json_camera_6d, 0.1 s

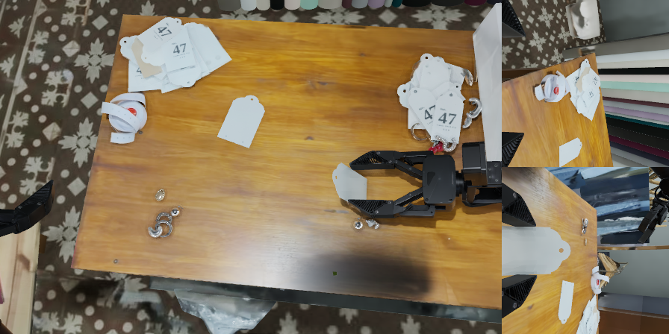R 174 30 838, -93 2 37, 10 -95 31, 59. L -342 1 775, 42 -54 73, 89 39 -22, 103. Camera 879, -7 -31 -95
{"right": {"position": [0.174, 0.030, 0.838], "rotation": [-0.354, -0.322, -0.878, 0.101, -0.946, 0.307], "gripper": 0.059}, "left": {"position": [-0.342, 0.001, 0.775], "rotation": [0.164, -0.749, -0.642, 0.894, 0.388, -0.224], "gripper": 0.103}}

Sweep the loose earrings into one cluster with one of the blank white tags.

{"right": {"position": [0.137, 0.028, 0.841], "rotation": [-0.355, -0.303, -0.885, 0.030, -0.949, 0.313], "gripper": 0.045}, "left": {"position": [-0.342, 0.001, 0.776], "rotation": [0.164, -0.749, -0.642, 0.894, 0.388, -0.224], "gripper": 0.103}}
